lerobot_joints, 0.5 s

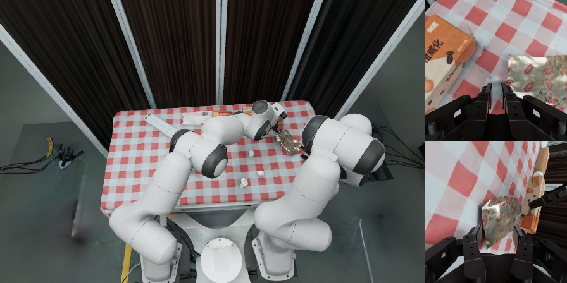R joints -23 23 -24 -141 93 116 67, 422 -470 64, 71 45 -54, 46 28 84, 45. L joints -37 55 -11 -80 -3 161 -26, 574 -348 70, 22 -42 -88, -85 -53 4, 14. Camera -177 15 1236, 51 -1 -86, -4 -100 -1
{"right_j1.pos": -22.7, "right_j2.pos": 23.5, "right_j3.pos": -24.2, "right_j4.pos": -140.9, "right_j5.pos": 93.0, "right_j6.pos": 115.6, "right_j7.pos": 67.0, "right_grip.pos": 53, "left_j1.pos": -36.8, "left_j2.pos": 54.5, "left_j3.pos": -11.0, "left_j4.pos": -80.4, "left_j5.pos": -2.9, "left_j6.pos": 161.0, "left_j7.pos": -26.0, "left_grip.pos": 16}

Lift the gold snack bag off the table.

{"right_j1.pos": -22.9, "right_j2.pos": 29.1, "right_j3.pos": -21.4, "right_j4.pos": -137.3, "right_j5.pos": 96.9, "right_j6.pos": 114.7, "right_j7.pos": 64.1, "right_grip.pos": 53, "left_j1.pos": -38.4, "left_j2.pos": 62.0, "left_j3.pos": -10.2, "left_j4.pos": -71.0, "left_j5.pos": -2.6, "left_j6.pos": 158.3, "left_j7.pos": -26.6, "left_grip.pos": 5}
